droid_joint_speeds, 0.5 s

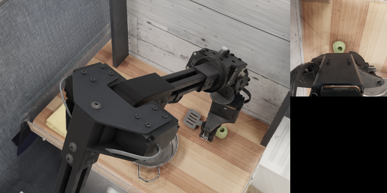R joints -10 27 6 0 58 73, 358 -53 21, 0 2 -100, -99 -12 0, 39. Camera 0 -150 615, 47 32 -82, 56 -83 0

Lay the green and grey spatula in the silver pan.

[0.00, 0.04, -0.01, -0.01, -0.04, 0.02, 0.85]
